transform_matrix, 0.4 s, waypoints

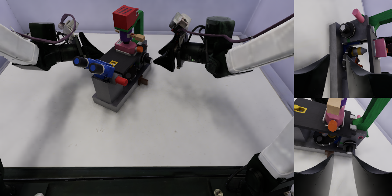R 400 -92 132, 45 88 -17, 88 -41 23, 41. L 454 119 81, 56 -78 -27, -32 -51 80, 37. Camera -85 -25 483, 64 -4 -76, -3 -100 3
right matrix: -0.129 0.883 0.451 0.400 0.251 -0.410 0.877 -0.092 0.959 0.227 -0.169 0.132; gripper: 0.041
left matrix: 0.765 -0.322 0.558 0.454 0.360 -0.506 -0.784 0.119 0.535 0.800 -0.271 0.081; gripper: 0.037

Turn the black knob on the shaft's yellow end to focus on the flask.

right matrix: -0.457 0.752 0.475 0.428 0.251 -0.403 0.880 -0.098 0.853 0.522 -0.004 0.080; gripper: 0.040
left matrix: 0.765 -0.323 0.557 0.454 0.359 -0.504 -0.785 0.119 0.534 0.801 -0.270 0.081; gripper: 0.038
